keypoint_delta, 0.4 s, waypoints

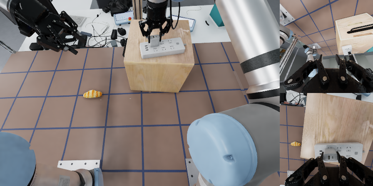R 51 403 473, 0 100 0, 99 0 13, 50. L -232 300 332, 67 71 -22, 31 0 95, 55. Camera 796, -4 90 43, 100 5 0

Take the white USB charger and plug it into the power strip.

R501480497480499497519499503 L500500500502500504499500496
